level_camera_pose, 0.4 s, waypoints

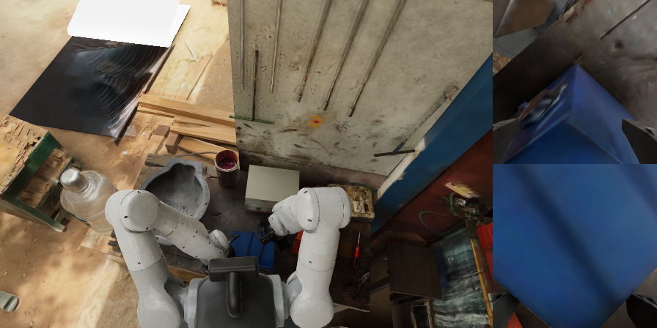R 93 1216 373, -13 99 0, -61 -8 79, 79. L -74 1206 291, 19 98 10, -59 3 80, 80. Camera 1329, -1 86 52, 100 1 0
R523804343487599500439492579079 L482802323519598510441503580080

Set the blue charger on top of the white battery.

R521808341486599499439492579079 L483806324521597514440501580080
